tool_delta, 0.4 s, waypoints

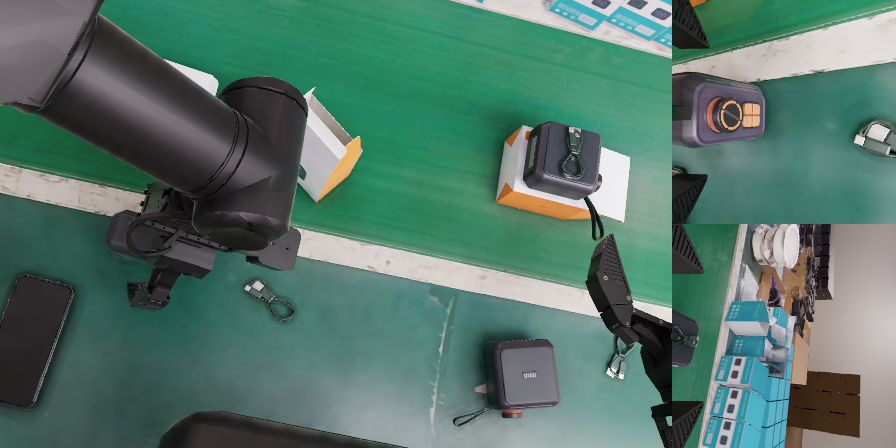R 423 591 141, -5 26 96, 100 -3 6, 108. L -121 804 144, -41 90 10, -23 0 -97, 108. Camera 845, 14 97 21, 99 -15 0

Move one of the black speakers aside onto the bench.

L500500504500500499454
